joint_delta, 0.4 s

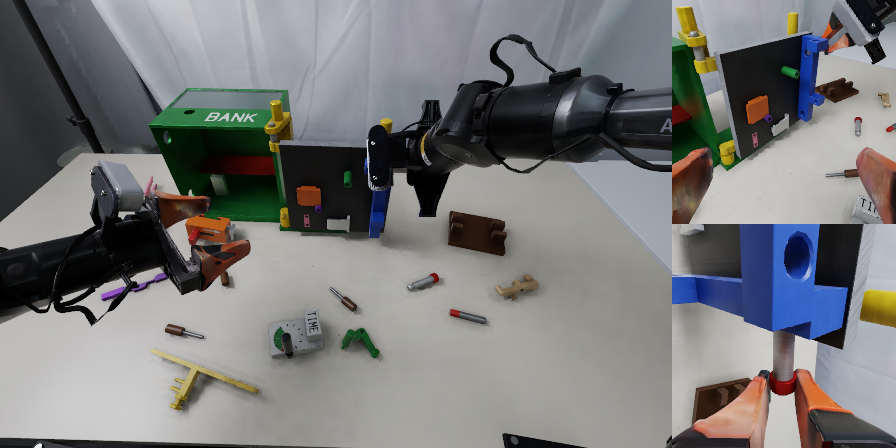R joints 30 96 -65 -43 32 -26, 411 -147 193, 71 -3 -70, 70 -3 71, 18. L joints 10 78 -18 68 -57 -35, 277 145 194, 63 -73 -26, -76 -65 -2, 99. Camera -14 -12 481, 72 0 -70, 0 -100 0

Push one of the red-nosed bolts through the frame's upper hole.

R508505493500507509482 L500500500500500500501
